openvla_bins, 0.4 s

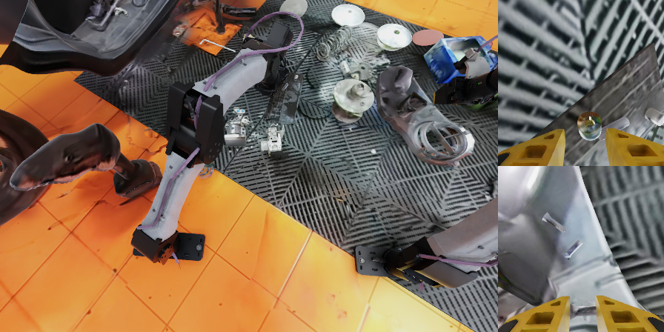R 606 -208 559, 5 -3 100, 100 5 -5, 17. L 92 -289 646, 26 -15 95, 59 -76 -28, 28. Camera 565, -3 -31 -95

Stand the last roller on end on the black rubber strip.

131 130 142 128 128 128 0 131 128 133 129 128 127 73
